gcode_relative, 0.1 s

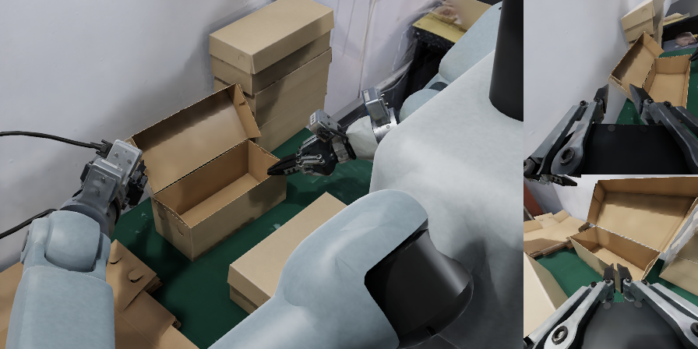R 431 -111 105, 68 58 -45, 66 -75 4, 7. L 538 116 212, 60 -74 -30, -79 -47 -40, 37. Camera -171 561 888, 51 -55 -66, -73 -68 0

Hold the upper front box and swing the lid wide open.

T1 G91 G1 X-3.6 Y-13.4 Z2.1 A-0.9 B-0.9 C0.7 S2.0
T2 G91 G1 X-2.4 Y2.9 Z0.4 A0.0 B0.0 C0.0 S36.5
